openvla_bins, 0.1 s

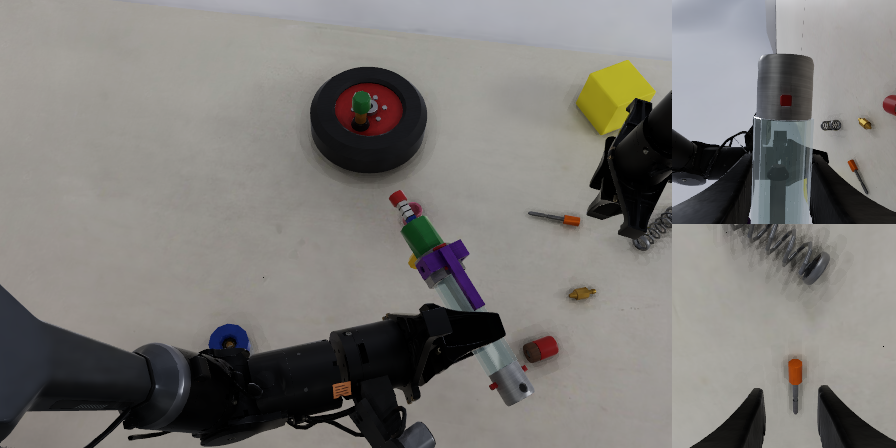R 306 -31 768, -16 42 89, -25 86 -45, 30. L 126 98 590, 95 -16 27, -19 42 89, 30. Camera 722, 0 -49 -87

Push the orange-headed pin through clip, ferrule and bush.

128 128 128 128 128 128 80 128 128 128 128 128 128 0
